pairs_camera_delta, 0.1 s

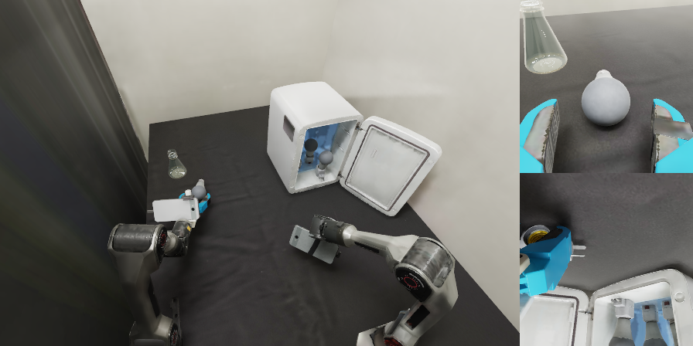R 264 217 973, 26 24 94, -86 -39 34, 40. L -258 97 1018, -1 -50 86, 100 2 2, 85. Camera 869, 3 -68 -73

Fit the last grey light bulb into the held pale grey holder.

R: position x=-8 y=-23 z=-25 rotation rx=+0.5 ry=-1.2 rz=+0.6 grip=-40 | L: position x=+0 y=+0 z=+0 grip=+1
